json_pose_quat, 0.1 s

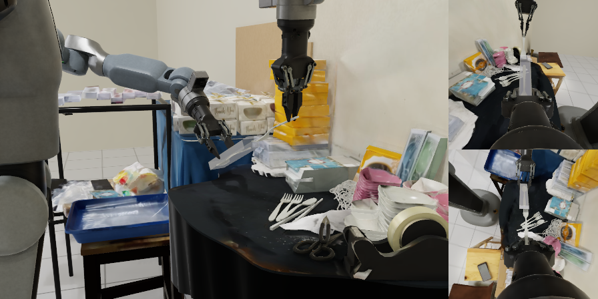R 545 -169 245, 5 10 -99, 98 21 7, 12. L 496 72 111, 14 -81 -57, -98 -17 0, 46. Camera 118 -893 379, 35 91 -24, 93 -36 0
{"right": {"position": [0.545, -0.169, 0.245], "rotation": [0.011, -0.626, -0.778, -0.053], "gripper": 0.012}, "left": {"position": [0.496, 0.072, 0.111], "rotation": [0.297, 0.679, -0.569, 0.354], "gripper": 0.046}}

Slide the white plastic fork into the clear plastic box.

{"right": {"position": [0.539, -0.137, 0.230], "rotation": [0.013, -0.625, -0.779, -0.052], "gripper": 0.000}, "left": {"position": [0.496, 0.072, 0.112], "gripper": 0.036}}
